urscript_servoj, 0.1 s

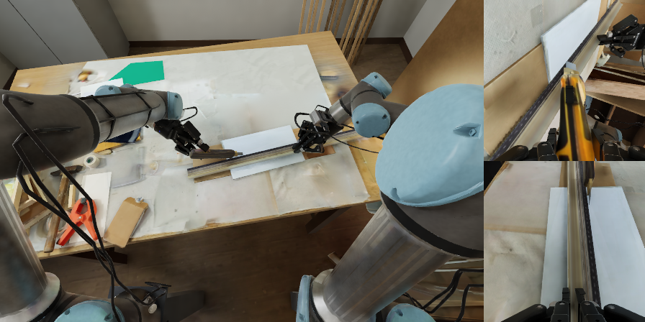R joints 74 -67 112 -115 -61 53, 512 -177 34, -15 55 -82, 96 27 0, 9. L joints 82 -54 97 -81 -149 -143, 473 144 82, -51 -80 -31, 12 -43 90, 43. Camera 95 -1 755, 46 2 -89, 1 -100 -2
servoj([1.2880, -1.1709, 1.9518, -2.0020, -1.0609, 0.9295]) # right
rq_move(228) # right
servoj([1.4379, -0.9407, 1.6982, -1.4174, -2.6060, -2.4907]) # left
rq_move(131) # left

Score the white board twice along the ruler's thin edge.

rq_move(255) # right
servoj([1.4767, -0.9493, 1.7017, -1.3766, -2.5748, -2.4477]) # left
rq_move(244) # left
